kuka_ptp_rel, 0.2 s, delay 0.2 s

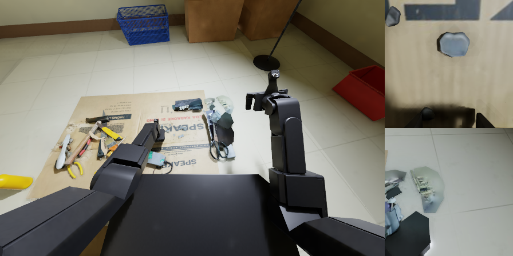R joints -10 9 -2 -106 -2 2 60, 599 -266 355, 82 -8 -56, 0 -99 14, 99. L joints 24 -7 -12 39 16 7 -59, 544 237 18, 4 0 -100, 10 -100 1, 39. Torso joints 329. Base. Camera 217 25 743, 50 0 -86, 0 -100 0

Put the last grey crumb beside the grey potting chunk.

L: PTP_REL {A1 0.14, A2 -0.65, A3 0.29, A4 -0.02, A5 0.00, A6 0.01, A7 0.00}
L: GRIP(39.5)
